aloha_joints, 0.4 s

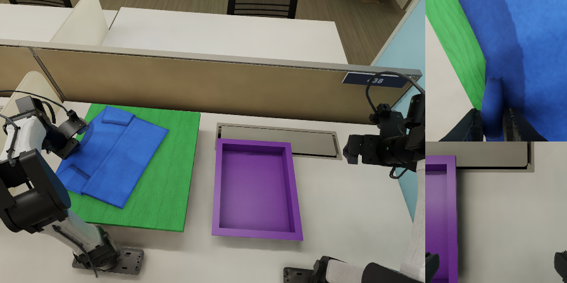R joints -13 77 98 -84 -7 -13, 275 -352 315, 46 1 -89, 2 -100 0, 81. L joints 36 95 72 -50 8 62, 305 507 122, 31 7 -95, -42 -88 -20, 12. Camera -92 12 858, 55 3 -84, 10 -99 3
[0.630, 1.655, 1.255, -0.866, 0.132, 1.082, 0.15, -0.229, 1.345, 1.703, -1.459, -0.114, -0.219, 1.00]

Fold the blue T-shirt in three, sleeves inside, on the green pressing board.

[0.604, 1.622, 1.520, -1.192, 0.148, 0.891, 0.00, -0.229, 1.345, 1.703, -1.459, -0.114, -0.219, 1.00]
